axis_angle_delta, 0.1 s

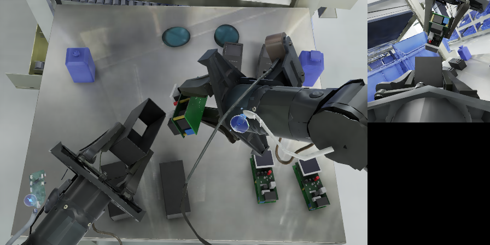R 242 -7 237, 42 62 -66, 44 49 75, 34. L 199 92 182, 83 -55 0, -47 -71 -53, 40. Camera -4 20 712, 41 -1 -91, 1 -100 2

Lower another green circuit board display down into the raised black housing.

right position: -1.2 2.6 -0.1; rotation: 0.72 0.69 -0.10 4.4; gripper: 0.0
left position: 0.1 0.2 0.2; rotation: -0.46 0.53 0.71 0.4; gripper: 0.0
